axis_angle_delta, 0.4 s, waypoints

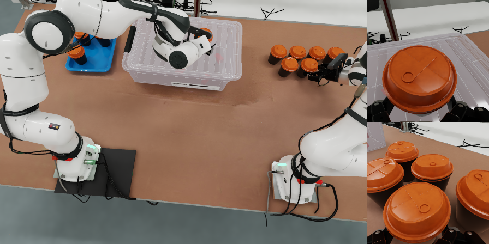R 582 -666 49, 55 59 -59, 73 -68 0, 72. L 554 -34 218, 77 -26 -58, -32 -95 0, 81. Camera -202 -2 1038, 37 2 -93, 9 -100 1

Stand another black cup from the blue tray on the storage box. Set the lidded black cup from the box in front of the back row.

right position: 0.1 0.0 -0.4; rotation: 0.61 -0.54 -0.58 1.3; gripper: 8.9
left position: -2.0 0.7 2.1; rotation: 0.42 -0.91 0.04 0.5; gripper: 8.9
